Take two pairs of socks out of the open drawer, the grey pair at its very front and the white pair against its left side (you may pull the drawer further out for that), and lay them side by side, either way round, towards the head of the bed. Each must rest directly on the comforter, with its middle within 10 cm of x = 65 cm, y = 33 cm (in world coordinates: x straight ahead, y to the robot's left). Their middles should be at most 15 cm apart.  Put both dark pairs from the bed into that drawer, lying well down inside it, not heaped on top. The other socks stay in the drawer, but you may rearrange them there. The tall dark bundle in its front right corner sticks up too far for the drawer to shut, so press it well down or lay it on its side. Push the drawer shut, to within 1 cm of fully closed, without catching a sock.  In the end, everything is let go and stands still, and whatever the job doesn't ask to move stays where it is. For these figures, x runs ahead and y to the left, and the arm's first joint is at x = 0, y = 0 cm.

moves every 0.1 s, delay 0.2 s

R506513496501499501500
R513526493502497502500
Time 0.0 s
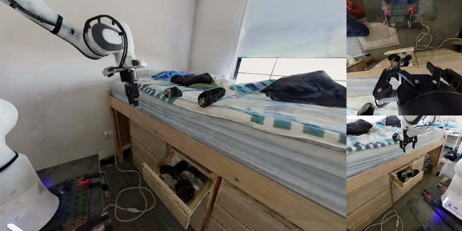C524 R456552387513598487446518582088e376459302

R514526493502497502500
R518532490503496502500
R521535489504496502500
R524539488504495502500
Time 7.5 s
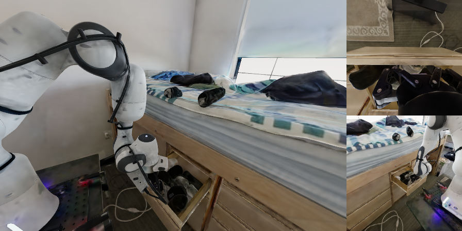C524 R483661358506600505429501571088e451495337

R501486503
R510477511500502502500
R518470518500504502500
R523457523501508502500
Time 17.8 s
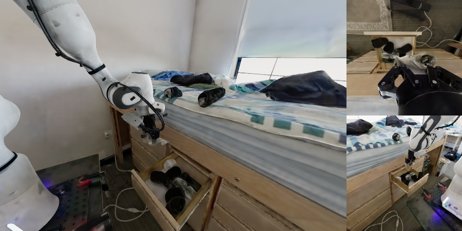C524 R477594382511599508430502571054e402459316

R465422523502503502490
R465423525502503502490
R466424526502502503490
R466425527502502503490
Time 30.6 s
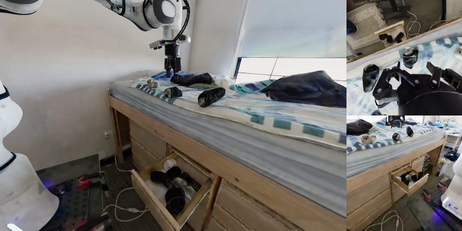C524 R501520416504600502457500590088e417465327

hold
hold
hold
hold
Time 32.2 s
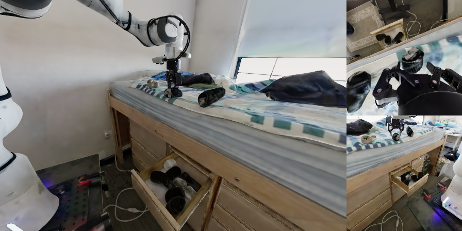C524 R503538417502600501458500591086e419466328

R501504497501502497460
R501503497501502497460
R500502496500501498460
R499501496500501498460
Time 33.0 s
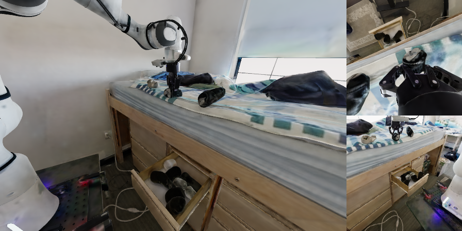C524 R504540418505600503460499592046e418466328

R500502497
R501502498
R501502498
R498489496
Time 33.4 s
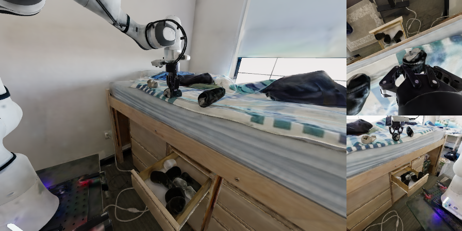C524 R503540417505600503460499592046e417465327

R496476494
R493458492
R490440492
R490435495
R491438497
R494457501
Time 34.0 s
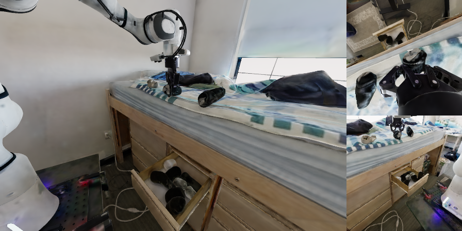C524 R502532413505600501461501592046e415464326

R496474505502498502490
R498486507502498502490
R499491508502498502490
R499491508502498502490
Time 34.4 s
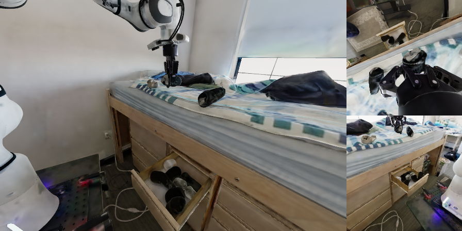C524 R500521411506600500462502592046e412463324

R499491508502498502490
R499491508502498502490
R500493508502498502490
R500496507502498502490
R500499505
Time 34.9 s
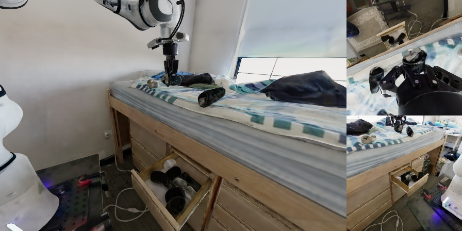C524 R500520412506600501461502592046e413463324

R500501503
hold
hold
hold
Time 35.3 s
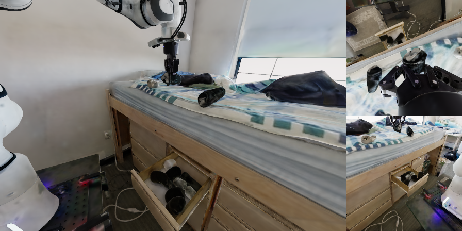C524 R500519413505600502460500592046e414463325

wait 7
R492499486
R484499473
R483500472500499500490
R478500464
R475501460
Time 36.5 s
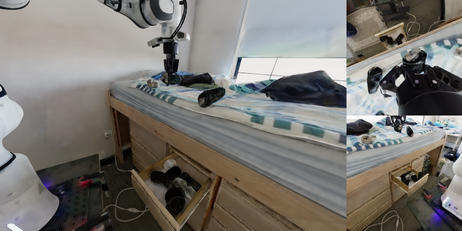C524 R499519411504600502460499591046e412463324

R472503454500498498490
R478504462
R479506461
R479509460502499498490
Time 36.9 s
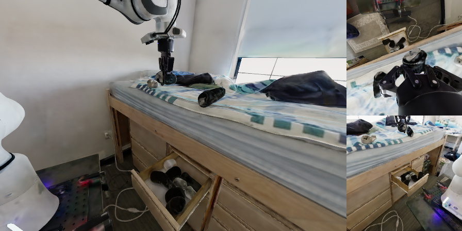C524 R492518402502600501458500591046e404460318

R478511456502499498490
R484510464502499498490
R485517465502499497490
R486524465503499497490
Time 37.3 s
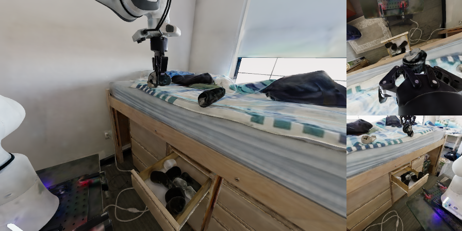C524 R486519391501600501456500590046e394458312

R486531462503499497490
R490525470502499497490
R493530474502499497490
R496536479503499497490
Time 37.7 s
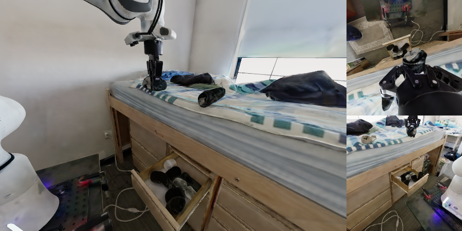C524 R481524382501600501455500589046e386457307

R499544480503499497490
R500536484503499498490
R502538486502499498490
R505539490503499498490
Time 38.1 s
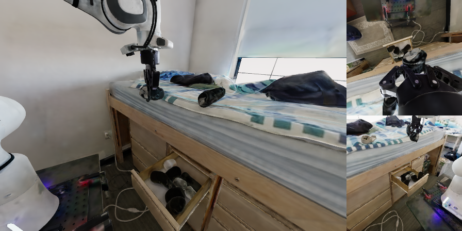C524 R479534376502600501454500589046e381458305

R507545491503499497490
R506536492502500498490
R507539493
R508541494502499498490
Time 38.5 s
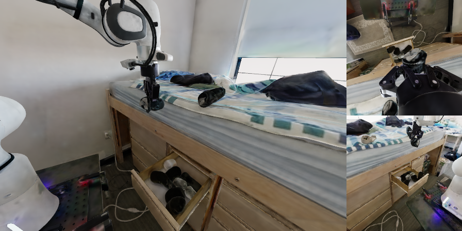C524 R480545374502600501453500589046e381458304

R510547494502499498490
R509539495
R509541495
R510542495
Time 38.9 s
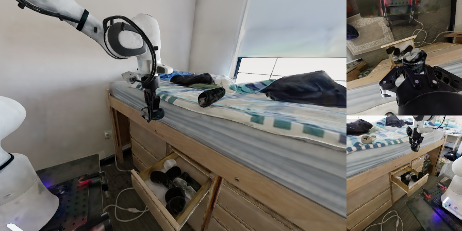C524 R481556372502600502453500588046e383458305

R511547494502498498490
R509539495
R509541494
R510542495
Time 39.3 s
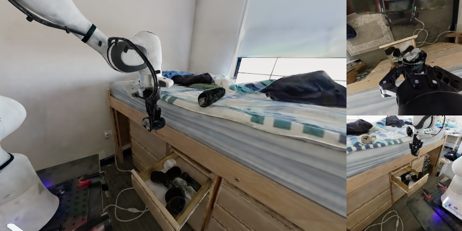C524 R482567371502600502453499588046e387457307

R510547494
R509539495
R510541494
R511543494501498499490
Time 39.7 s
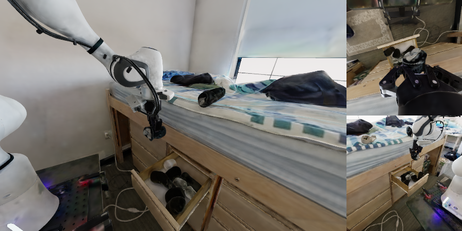C524 R483579369502600503453498588046e393457310

R512548493
R510539494
R510541495
R511543495
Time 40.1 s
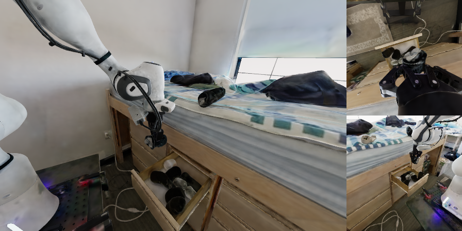C524 R485590368502600504452497588046e401458313

R512548495
R510540494
R510542494500497499490
R511544494500497498490
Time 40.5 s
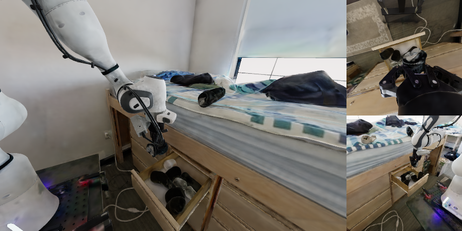C524 R487602368501600505453496588046e410461317

R514548494500497498490
R513539496
R513542496
R514544497500497498490
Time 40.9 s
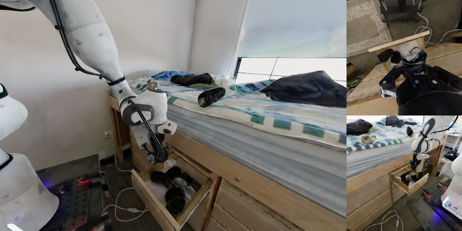C524 R488613366500600506453495588046e420464320

R514547497500497498490
R513552497500497498490
R512555497499497498490
R511549497499497498490
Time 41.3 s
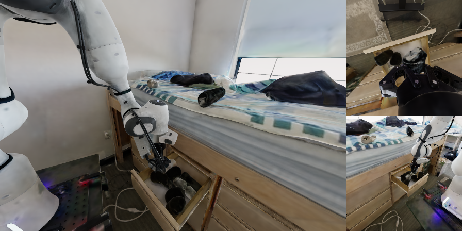C524 R489624365500600506452495588046e429470324

R509550498499498498490
R508551499499498497490
R507541500499497497490
R506544500499497496490
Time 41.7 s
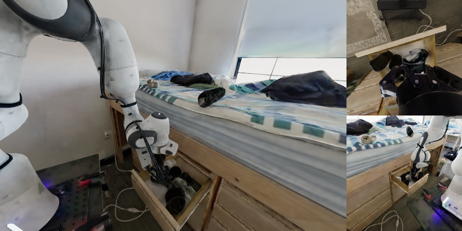C524 R490638364499600506453494588046e440478328

R505546501498497496490
R505538501498497496490
R504542501498497496490
R505546501498497496490
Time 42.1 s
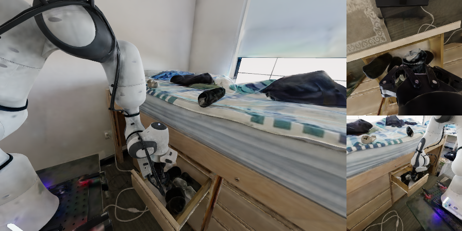C524 R491650363500600506453495588046e447487331

R505538500498498496490
R505543499498498496490
R505546500498498496490
R505536500499498496490
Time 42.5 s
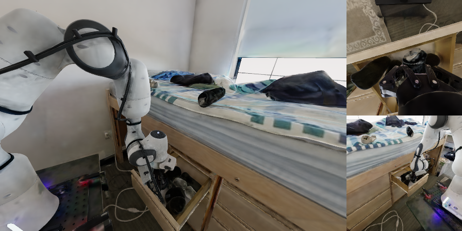C524 R490660363500600505452496588046e452496336

R505532501499498497490
R505527501499498497490
R505524501499498497490
R505522500499498496490
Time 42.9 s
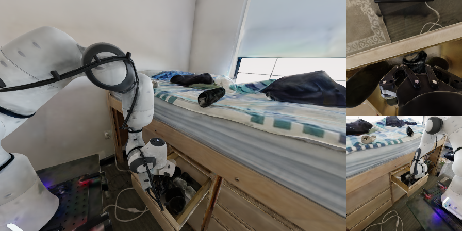C524 R490670363500600504452496588046e456504338

R504517500499498496520
R504512499499498497520
R504507500499498497520
R504504500499498497513
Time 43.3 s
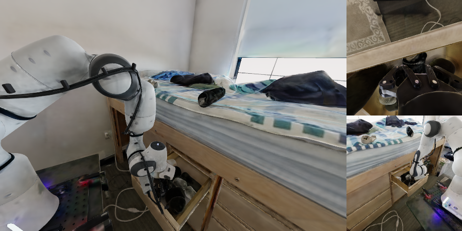C524 R490675363501600504452496588050e458509339

R503503499499498497500
R502503499499498497500
R501503499499498497500
R500503500
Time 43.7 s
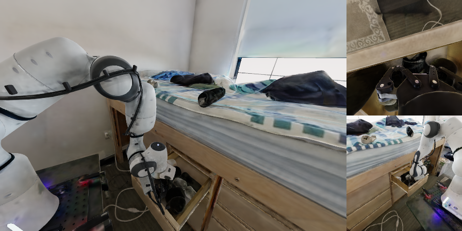C524 R491676364501600504451497587066e458510340

hold
hold
hold
R501498499
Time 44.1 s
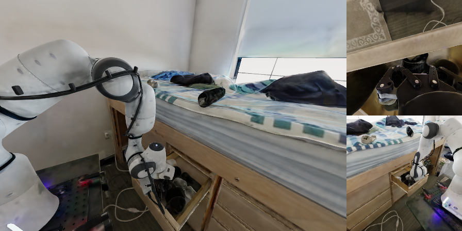C524 R491677364504600504450499587066e458511342

R501483499
R500467499
R499445500
R496427498
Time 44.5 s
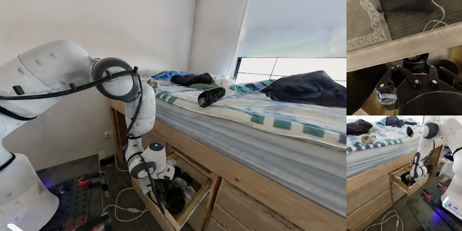C524 R492676364504600504450499587066e457510342

R492424495
R488427493499500504500
R485447492499500504500
R484466492499500504500
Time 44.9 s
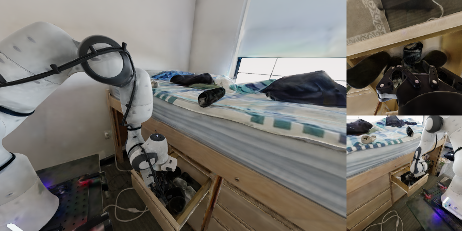C524 R495662365507600505450499587066e453499339

R485482492499500504500
R486492493499500504500
R488495494499500503500
R490494495499500503500
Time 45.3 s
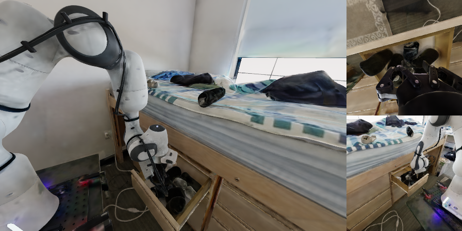C524 R494652365506600504450499587066e447490336

R492493497
R496493498
R498494500
R499497500
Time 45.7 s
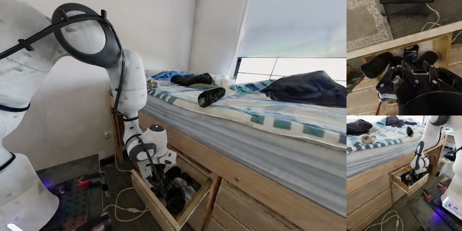C524 R492652363504600503450499587066e447489336

hold
hold
R500502501
R501502501
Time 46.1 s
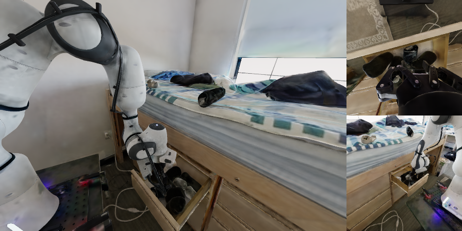C524 R491650363503600503450499587066e446487335

R501502501
R501502501
R501502501
R501502501
R501502501
R503502508505500500500
R505502514510500501500
R509501523516500501500
R514502527521500501500
R518504531524500500500
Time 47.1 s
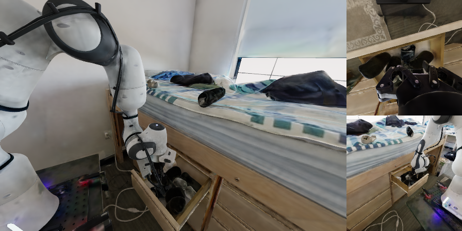C524 R490650366502600508451494587066e448488331

R519506535525501499500
R520510542525501495500
R519513548523502492500
R514514541518502493500
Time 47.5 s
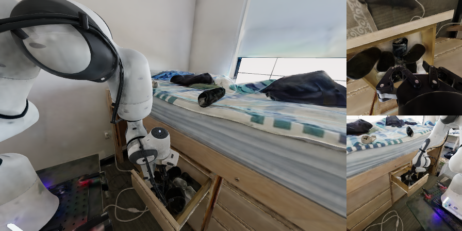C524 R494648374501596529452475584066e457493314

R512515539514502492500
R512514534510502491500
R513513530508502490500
R511513526507501490500
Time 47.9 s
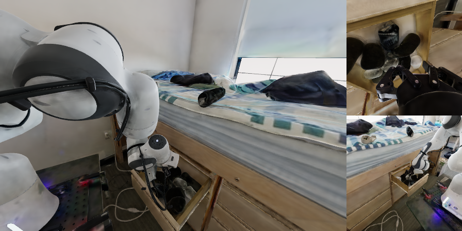C524 R497650385508589545451464580066e464504306

R508512520505501492500
R507512517504500493500
R507511514502500494500
R507510513502500494500
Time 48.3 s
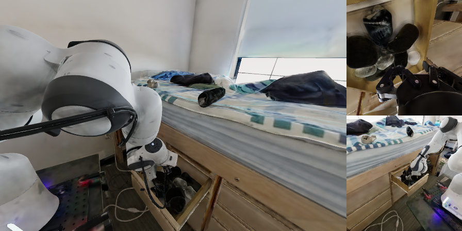C524 R500651392515585551451462578066e467511307

R506510513502500493500
R505510512502501493500
R504511511501501494500
R504511508500500495500
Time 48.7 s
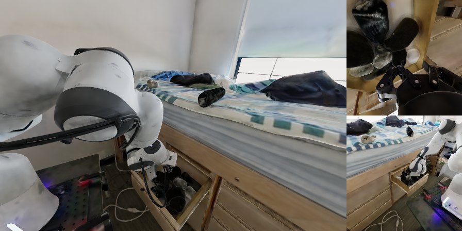C524 R501652395519583553450462577066e468514309

R504511504500500496500
R504510501499500496500
R503510499499500497500
R502509498498500497500
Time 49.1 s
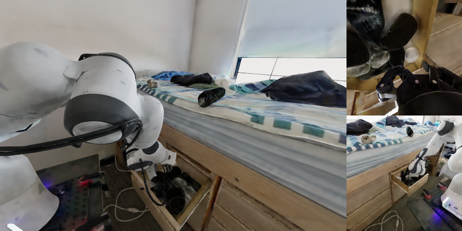C524 R501652398521581555449461577066e469516310

R502509498498499497500
R502508499
R501507499
R501504500
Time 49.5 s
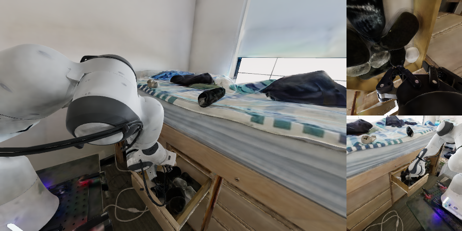C524 R502653397522581554448463577066e469517311

R501502499
hold
R501499498
hold
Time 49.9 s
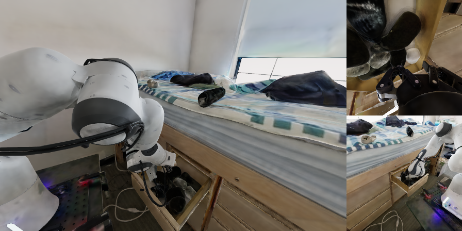C524 R502655398523581554447464577066e469519313

hold
hold
hold
R499498500
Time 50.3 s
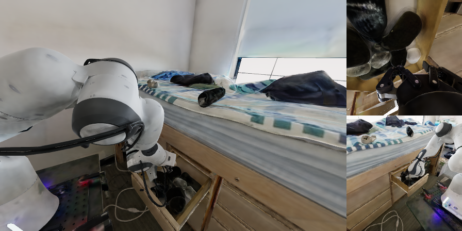C524 R502655397523581553448464577066e469519313

R499498500
R499498500
R502506507
R506513513
R509521520
R511528525
R512534525
R513536524
R512534519
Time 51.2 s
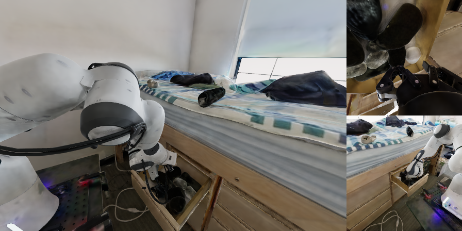C524 R504657402524581554448464577066e469522316

R511531514
R509529510
R508528507
R507527506
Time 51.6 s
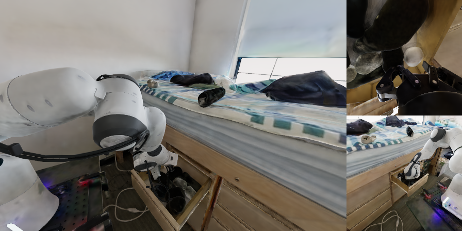C524 R507664408524581554448464577066e470529321

R507526506
R505522504
R504518502
R503514500499500501460
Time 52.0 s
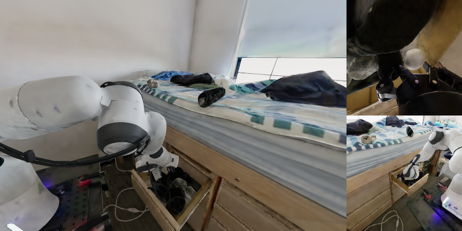C524 R508669410524581554448464577066e470534322

R502513499499500501460
R501512499499499501460
R499512500499499501460
R499511499499499501460
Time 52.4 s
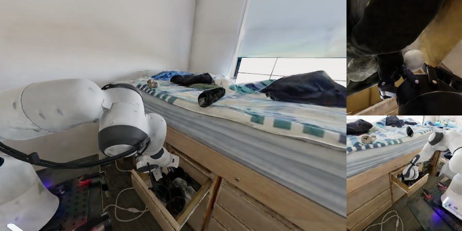C524 R509670410524581554448464577052e470535323

R498511499499499501460
R498510499500499501460
R498510499
R498510499
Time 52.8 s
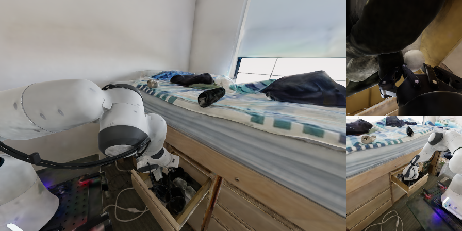C524 R509670410524581554448464577049e470535323

R498510499
R498510499
R494499493
R491488488
R485473479
R480457471
R479449469
R478445471
R481455479
R483466487
